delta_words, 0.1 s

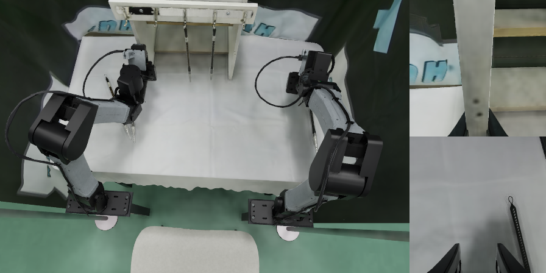R 332 765 464, 16 78 60, 98 -8 -17, 30. L -206 737 552, 3 16 99, 100 1 -3, 12. Camera 871, 1 95 32, 100 -1 0

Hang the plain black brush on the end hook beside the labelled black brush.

R right 15 down 16 near 1 tipnear 6 ccw 4 tipleft 2 open 1 L right 0 tipaway 0 close 6
